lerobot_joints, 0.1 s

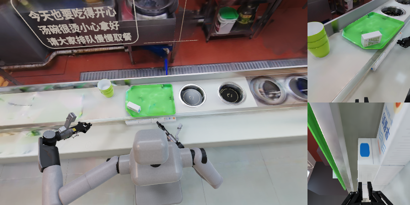R joints -31 30 -27 -110 99 -5 20, 339 -51 61, 84 55 1, 1 -1 -100, 10. L joints -63 120 74 -102 -65 6 -68, 307 432 258, 49 -59 -64, -77 -64 0, 10. Camera -118 5 1322, 46 -3 -89, -10 -99 -2
{"right_j1.pos": -31.2, "right_j2.pos": 29.8, "right_j3.pos": -26.8, "right_j4.pos": -110.3, "right_j5.pos": 98.7, "right_j6.pos": -4.7, "right_j7.pos": 20.3, "right_grip.pos": 14, "left_j1.pos": -63.3, "left_j2.pos": 120.3, "left_j3.pos": 73.8, "left_j4.pos": -101.6, "left_j5.pos": -65.2, "left_j6.pos": 6.0, "left_j7.pos": -67.8, "left_grip.pos": 15}

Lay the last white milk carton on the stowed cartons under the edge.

{"right_j1.pos": -30.9, "right_j2.pos": 39.5, "right_j3.pos": -23.9, "right_j4.pos": -117.5, "right_j5.pos": 98.5, "right_j6.pos": 2.1, "right_j7.pos": 16.0, "right_grip.pos": 20, "left_j1.pos": -63.3, "left_j2.pos": 120.3, "left_j3.pos": 73.8, "left_j4.pos": -101.6, "left_j5.pos": -65.2, "left_j6.pos": 6.0, "left_j7.pos": -67.8, "left_grip.pos": 15}
